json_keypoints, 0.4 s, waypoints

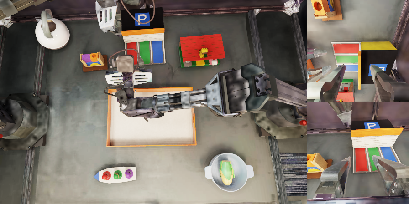R 206 64 76, 94 1 -34, 2 -100 1, 49. L 300 94 133, 0 -24 -97, 100 1 0, 49. Camera -108 -17 725, 22 1 -98, -4 -100 -2
{"right": {"points": [93.3, 62.5, 117.2, 205.4, 98.9, 75.9, 206.7, 29.6, 76.3]}, "left": {"points": [299.9, 123.0, 249.1, 334.4, 94.1, 132.5, 265.0, 93.3, 132.9]}}

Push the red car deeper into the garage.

{"right": {"points": [93.1, 61.8, 118.4, 204.7, 99.3, 76.5, 206.3, 29.8, 76.4]}, "left": {"points": [301.1, 125.3, 256.4, 338.1, 95.2, 140.9, 267.9, 92.7, 140.4]}}
